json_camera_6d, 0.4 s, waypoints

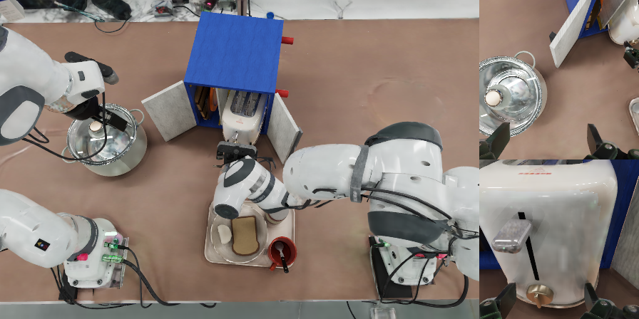R 0 -59 1062, 11 -58 81, 99 13 -4, 77. L -340 -97 746, 7 19 98, 92 38 -14, 85. Camera 1036, 0 -35 -94
{"right": {"position": [0.000, -0.059, 1.062], "rotation": [0.082, -0.802, -0.592, 0.990, 0.131, -0.041], "gripper": 0.077}, "left": {"position": [-0.340, -0.097, 0.746], "rotation": [0.396, -0.906, 0.148, 0.915, 0.377, -0.143], "gripper": 0.085}}

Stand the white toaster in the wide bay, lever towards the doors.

{"right": {"position": [0.005, -0.080, 1.060], "rotation": [0.075, -0.799, -0.597, 0.990, 0.133, -0.053], "gripper": 0.077}, "left": {"position": [-0.340, -0.097, 0.746], "rotation": [0.397, -0.906, 0.148, 0.915, 0.377, -0.142], "gripper": 0.085}}
